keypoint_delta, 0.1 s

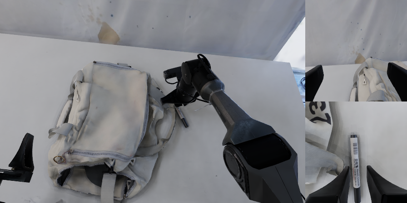R 103 592 372, -4 99 15, 95 -1 32, 26. L -317 381 151, 10 -10 99, 99 6 -9, 98. Camera 640, 0 84 54, 100 0 0

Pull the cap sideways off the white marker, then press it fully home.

R497512504505502497496502495
